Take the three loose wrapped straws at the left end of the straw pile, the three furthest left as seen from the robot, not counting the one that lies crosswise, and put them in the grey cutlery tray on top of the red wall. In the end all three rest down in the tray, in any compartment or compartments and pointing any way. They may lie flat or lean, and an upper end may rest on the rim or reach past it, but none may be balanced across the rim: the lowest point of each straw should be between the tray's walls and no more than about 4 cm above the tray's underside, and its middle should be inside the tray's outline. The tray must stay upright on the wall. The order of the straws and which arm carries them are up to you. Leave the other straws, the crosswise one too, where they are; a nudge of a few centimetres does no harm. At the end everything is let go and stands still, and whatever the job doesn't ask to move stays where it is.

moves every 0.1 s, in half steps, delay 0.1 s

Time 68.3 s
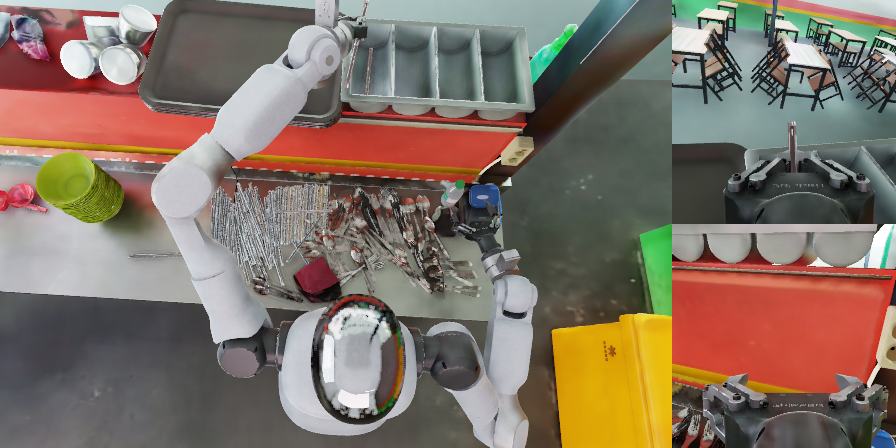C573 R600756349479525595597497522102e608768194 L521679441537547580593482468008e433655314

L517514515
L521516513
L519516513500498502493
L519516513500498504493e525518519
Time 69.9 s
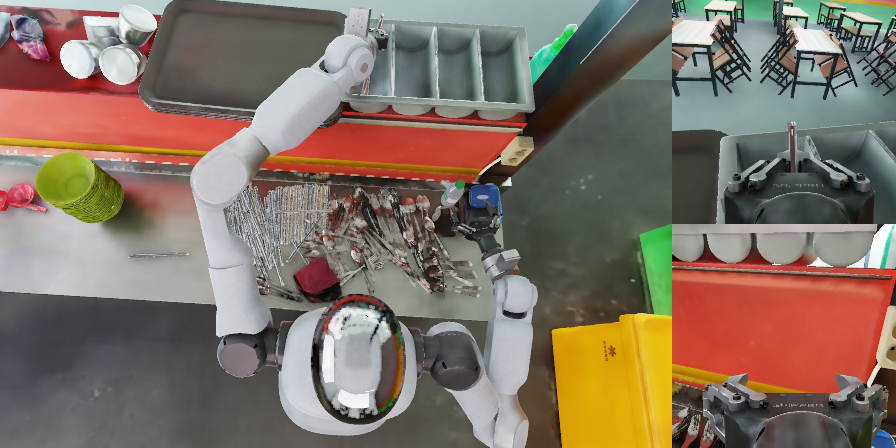C573 R600756349479525595597497522102e608768194 L532695446530553580595489472008e445663322

L502528498
L498526500500500504493
L500524500
L500522500498500504493
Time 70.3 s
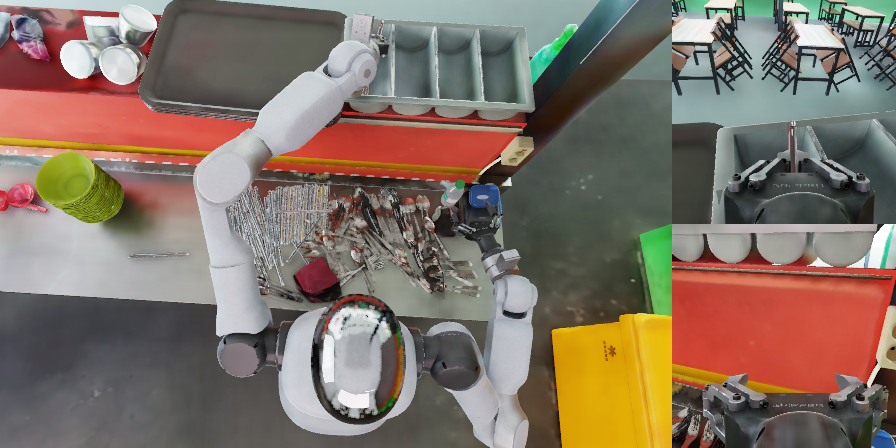C573 R600756349479525595597497522102e608768194 L532699446528553580595492471008e445663323

L500520498
L500516500
L500516500
L498516500498500504493
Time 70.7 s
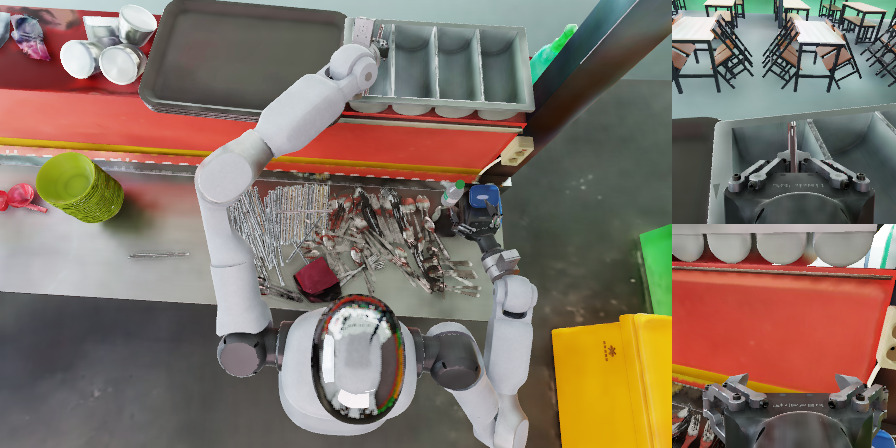C573 R600756349479525595597497522102e608768194 L532702445528554579596493472008e446664323

L498516500
L500512500
L498512502
L500514500
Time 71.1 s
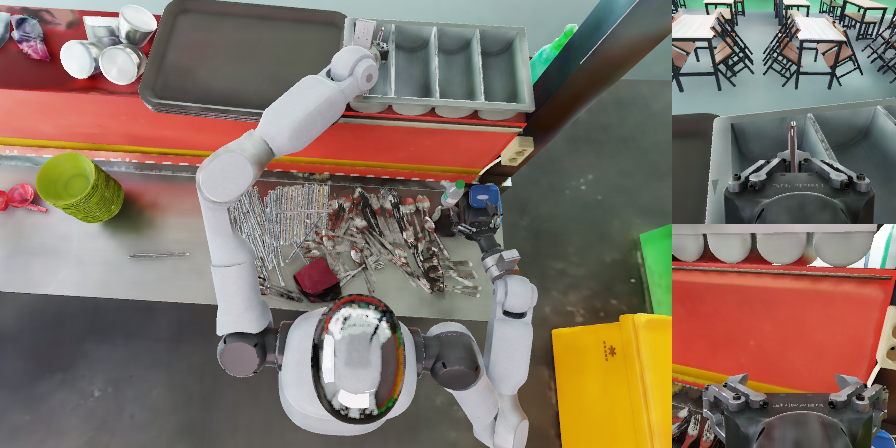C573 R600756349479525595597497522102e608768194 L532704445527555579596494471008e446664323

L500516500500498502493
L498514500
L502514498498500504493
L502514500
